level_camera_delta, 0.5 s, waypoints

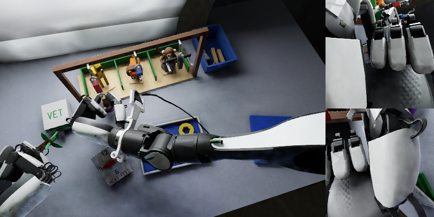R -157 557 255, -12 50 86, 99 0 14, 12, tips 23 92 78, 27 57 84, 23 74 8, 41 72 -2, 58 70 -13. L -310 486 103, -35 57 74, 92 5 40, 12, tips 34 -90 68, 36 -56 74, 15 -76 6, 30 -74 -6, 46 -72 -18. Camera 636, 0 93 37, 100 0 0

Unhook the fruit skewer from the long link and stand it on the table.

R508482478498500500488 L502500499499500500488t500499500i500501500r500500500
